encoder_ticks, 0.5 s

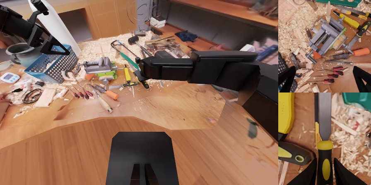R joints -66 15 93 -92 -76 -51 62, 568 4 32, 23 12 -97, 46 -89 0, 29. L joints 47 -64 -28 93 82 -24 -82, 567 366 253, 39 -34 -86, -66 -75 -1, 99. Torso joints 100. Base. Camera 216 26 465, 51 0 -86, 0 -100 0
1297,2221,3107,999,1180,1467,2757,29,2584,1321,1725,3106,2981,1778,1111,99,100,0,0,2048

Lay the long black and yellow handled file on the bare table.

1318,2275,3124,858,1232,1373,2775,0,2627,1292,1649,3107,2998,1784,1152,99,100,0,0,2048
